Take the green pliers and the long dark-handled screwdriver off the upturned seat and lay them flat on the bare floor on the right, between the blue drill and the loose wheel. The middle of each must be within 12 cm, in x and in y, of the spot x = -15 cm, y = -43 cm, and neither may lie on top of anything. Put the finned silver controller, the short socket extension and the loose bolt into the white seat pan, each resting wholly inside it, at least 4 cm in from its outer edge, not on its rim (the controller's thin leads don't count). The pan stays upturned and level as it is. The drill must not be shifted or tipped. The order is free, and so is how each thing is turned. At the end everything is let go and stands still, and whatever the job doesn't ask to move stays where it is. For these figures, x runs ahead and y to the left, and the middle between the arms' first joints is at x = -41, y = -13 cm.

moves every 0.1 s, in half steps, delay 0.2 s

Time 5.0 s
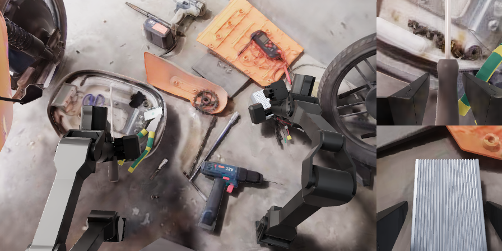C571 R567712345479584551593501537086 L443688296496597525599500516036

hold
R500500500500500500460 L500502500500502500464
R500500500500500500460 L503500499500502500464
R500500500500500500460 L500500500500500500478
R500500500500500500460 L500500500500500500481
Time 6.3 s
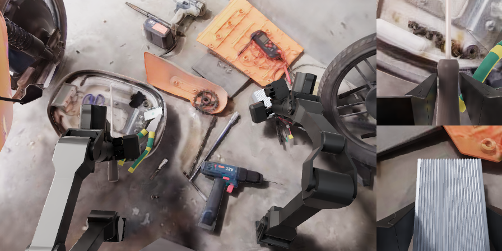C571 R567710345479584550593501537060 L443687295497597525599500515020

R499482493500504500490 L501490503502506501490
R501478485500506500490 L501486503502510501490
R501484489 L499488502500508500490
R500486487502504501490 L499490502500508500490
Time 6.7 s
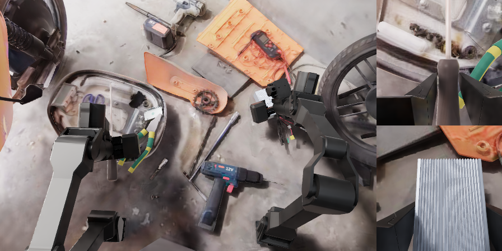C571 R567706343480584550594501534060 L443684296497597526599500513020

R499482484502506501490 L500488504500510500490
R500486487 L500490504500508500490
R499492497 L499494502
hold
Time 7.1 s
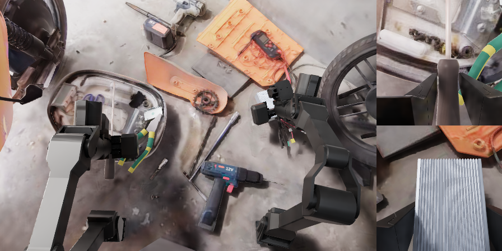C571 R567703340482584551595502531060 L443682296498597526600500507020

hold
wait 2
R519488494500510500490
R566464474498534499490
R619434441496564498490
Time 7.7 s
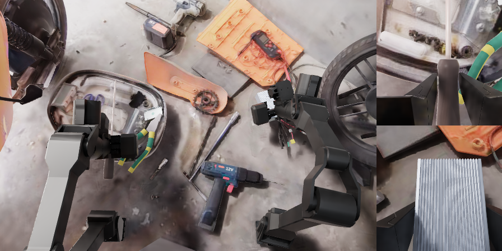C571 R567702340483584551595502530060 L443682296499597526600500506020

R657410399497588501490
R663402362499602502490
R642404337502606501490
R605416334503598499490
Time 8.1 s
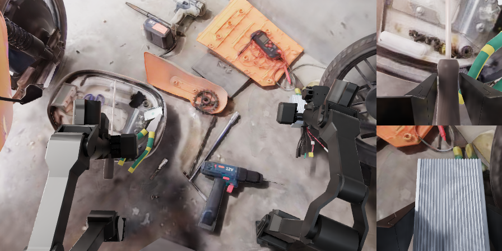C571 R591688326508585552599501483060 L443682296499597526600500506020

R569434356504580497490
R534462405503550499490
R512484461503520499490
R501494494
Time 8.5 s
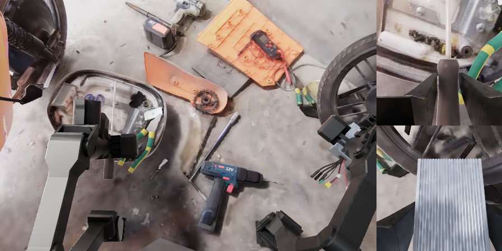C571 R611673296539584537570500429060 L443682296499597526600500506020

hold
hold
hold
L504500505500504500490
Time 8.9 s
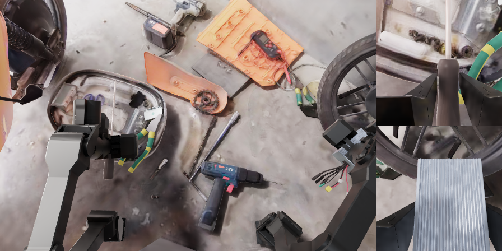C571 R611671293541584536566500425060 L443682296499597526600500506020

L518494516500512500490
L536490535500524500490
L558484553500538500490
L579484564499550502490
L605488571499558502490
L627496571499566502490
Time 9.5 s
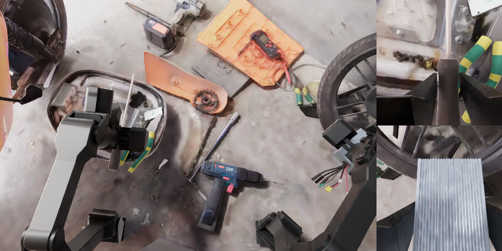C571 R611671293541584536567500425060 L452680304503597525599500486020

L651504566500572500490
L671514554500576500490
L689526536500576500490
L699538512503578499490
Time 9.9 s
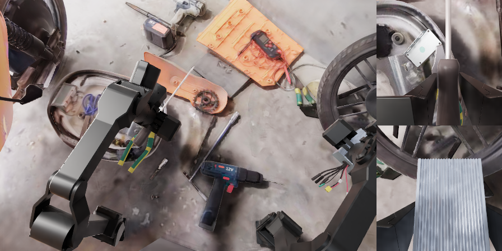C571 R611671293541584536567500425060 L478680318514597520582500443020

L702548489503576499490
L694556466501574498490
L681560448501568498490
L661562435501562498490
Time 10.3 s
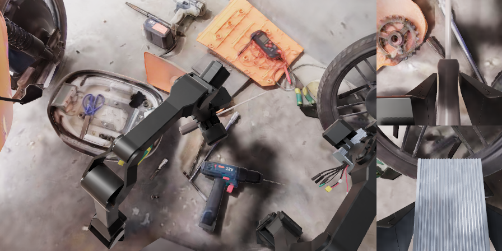C571 R611671293541584536567500425060 L513687320522597512546501411020

L637560429501554498490
L607552434501544498490
L577540448501532498490
L544524469503518499490
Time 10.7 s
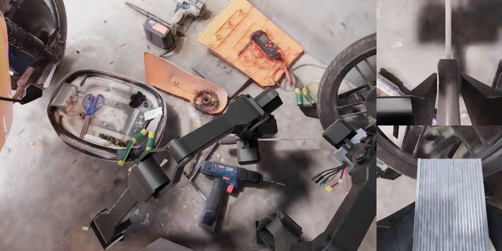C571 R611671293541584536567500425060 L548701306526597500500500400020

L517508489500508500490
hold
hold
hold
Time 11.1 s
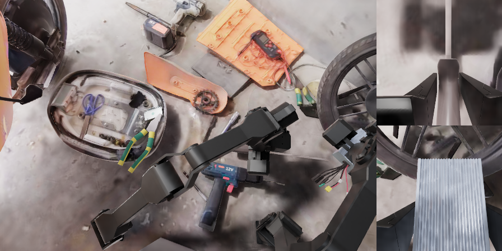C571 R611671293541584536567500425060 L556705301526597497488500401020

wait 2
L503506499
L504510502
L504512502
L504510502
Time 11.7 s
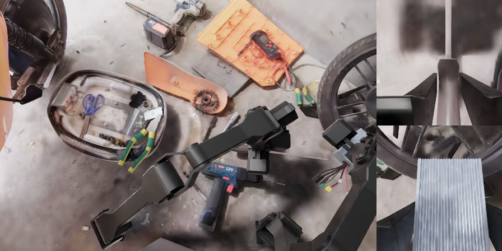C571 R611671293541584536567500425060 L556706301526597497488500401020

L504510502
L504510500
L503506499
L502508501
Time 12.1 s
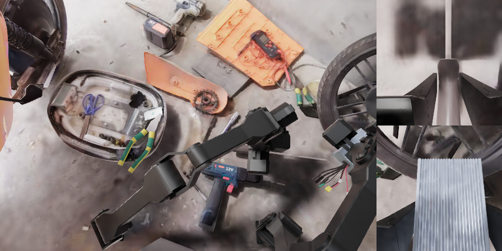C571 R611671293541584536567500425060 L557708301526597497488500401020

L500508500
L500510500
L500510500
L500510500
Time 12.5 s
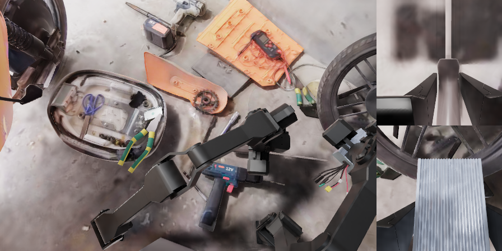C571 R611671293541584536567500425060 L557710301526597497488500401020

L500510500
L500510500
L500508500
L500506500
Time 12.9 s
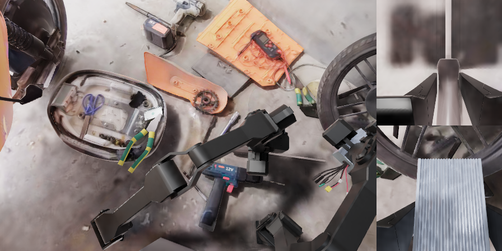C571 R611671293541584536567500425060 L557711301526597497488500401020

hold
hold
hold
hold
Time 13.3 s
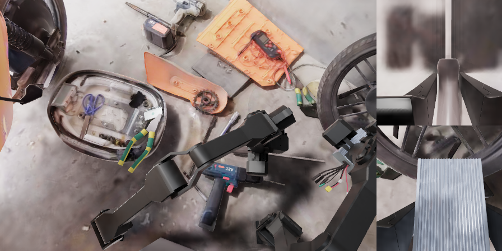C571 R611671293541584536567500425060 L557712301526597497488500401020

L500498500500500500522
L500498500500500500522
L500494500500500500520
L500494500
L500488500
L500482500
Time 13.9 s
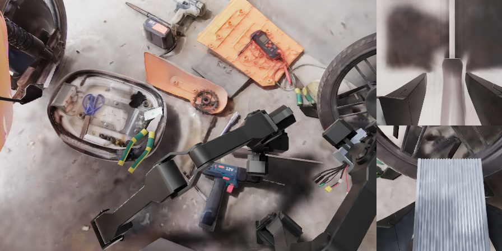C571 R611671293541584537567500425060 L557712301526597497488500401041

L500474500
L498472499500498500500
L496472498502490496500
L495472497503484495500
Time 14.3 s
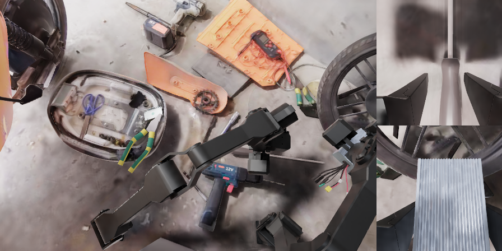C571 R611671293541584537567500425060 L557709301526597497488500401039

L496484498502490496500
L498496499
hold
hold
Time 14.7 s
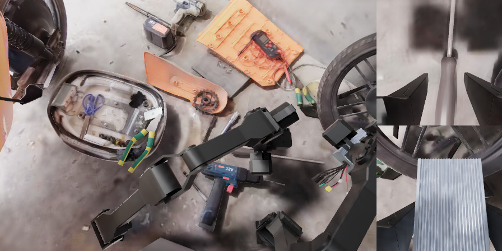C571 R611671293541584537567500425060 L557703301529596500495502400039

L493498505500496500500
L476484519501490498500
L452470536501482498500
L426456551502474496500
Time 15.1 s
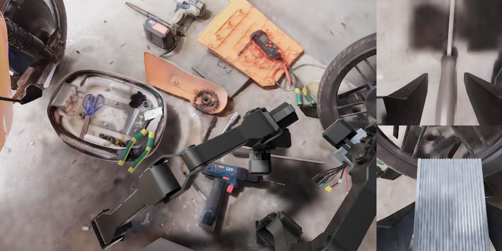C571 R611671293541584537567500425060 L556703302529596501496502400039

L400448558501466494500
L377444557501460494500
L363442550501456494500
L350446541502452492500
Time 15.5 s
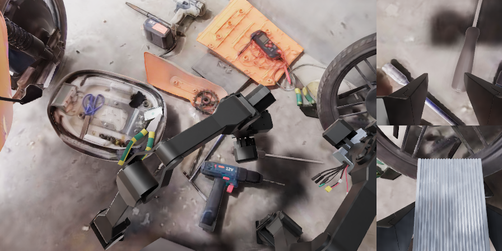C571 R611671293541584537567500425060 L540694311531595507516502401039

L341454527503450490500
L339464510505450491500
L344474495504450493500
L354486482504450493500
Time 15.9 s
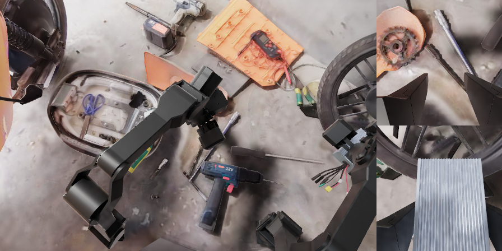C571 R611671293541584536567500425060 L509683319532593520548503412039

L367496473504452493500
L386506467504458493500
L407510467504464493500
L426512468503470495500
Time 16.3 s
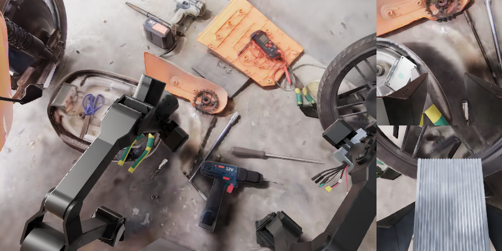C571 R611671293541584536567500425060 L481680314528590533574502433039

L448510475502478496500
L472508485501488498500
L489504494
hold
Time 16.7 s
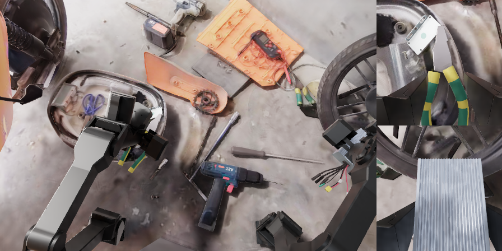C571 R611671293541584537567500425060 L468682309524589540586500448039

hold
hold
hold
L497508496500498500534
L498514495501500498534
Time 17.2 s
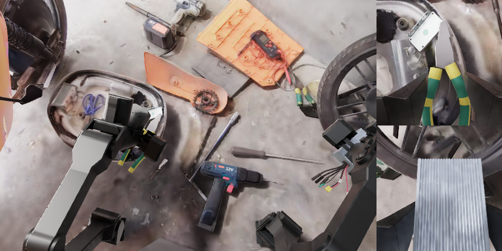C571 R611671293541584537567500425060 L467682308523589540586500449039

L498516495500500500520
L498514495
L500512496
L499512497
